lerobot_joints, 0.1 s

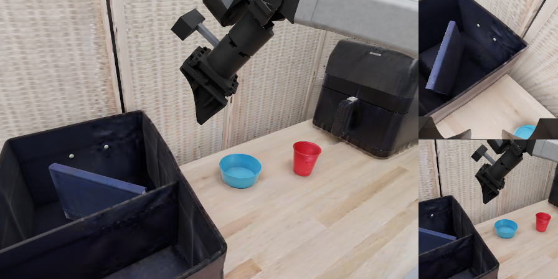R joints 22 109 119 -61 -13 -19, 416 192 257, 49 43 -76, 70 -71 5, 42. Camera -9 461 491, 72 -48 -50, -54 -84 2
{"j1.pos": 21.7, "j2.pos": 108.8, "j3.pos": 118.9, "j4.pos": -61.0, "j5.pos": -12.9, "j6.pos": -19.4, "grip.pos": 57}

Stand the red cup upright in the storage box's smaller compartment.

{"j1.pos": 16.9, "j2.pos": 108.1, "j3.pos": 114.8, "j4.pos": -61.4, "j5.pos": -16.5, "j6.pos": -26.0, "grip.pos": 57}
